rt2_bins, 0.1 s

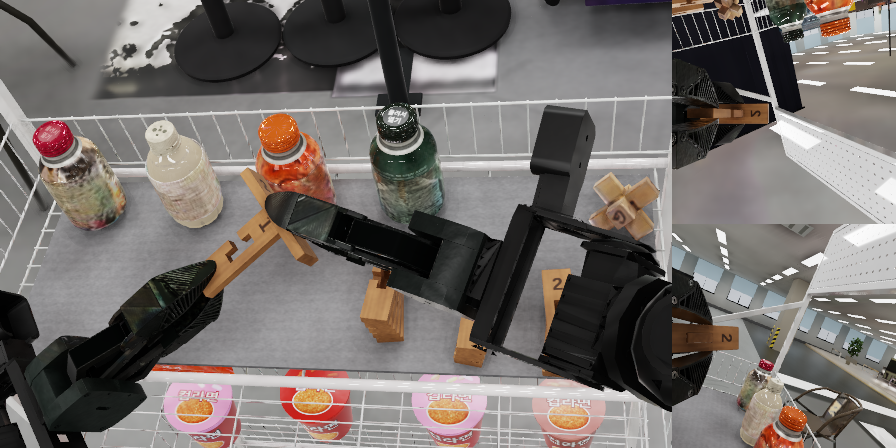R 541 -2 199, 38 93 -5, 36 -19 -91, 24. L 500 64 167, 51 -77 38, -37 21 91, 8. Camera 151 -202 733, 56 24 -79, 14 -97 -19

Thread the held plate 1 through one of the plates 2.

0 127 130 127 128 128 128 255 128 128 128 128 128 128 255
